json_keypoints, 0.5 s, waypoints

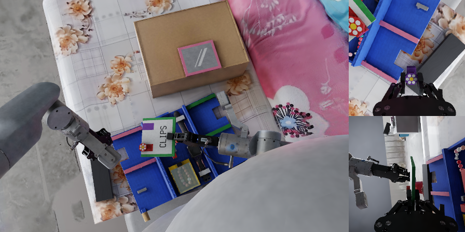R 304 2 150, 47 85 -26, -9 -25 -97, 5. L 333 189 104, -29 -23 -93, -54 84 -4, 21. Camera 130 51 1026, 25 -8 -96, -31 -95 0
{"right": {"points": [248.3, -99.2, 181.2, 305.4, 5.3, 162.0, 303.2, -0.8, 138.3]}, "left": {"points": [368.5, 216.4, 214.9, 322.2, 205.9, 102.8, 344.4, 171.7, 104.3]}}

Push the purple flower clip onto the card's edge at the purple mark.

{"right": {"points": [248.4, -99.3, 181.1, 305.3, 4.7, 159.9, 303.5, -0.2, 140.6]}, "left": {"points": [397.9, 187.4, 230.8, 365.1, 138.2, 125.9, 383.3, 129.9, 126.0]}}
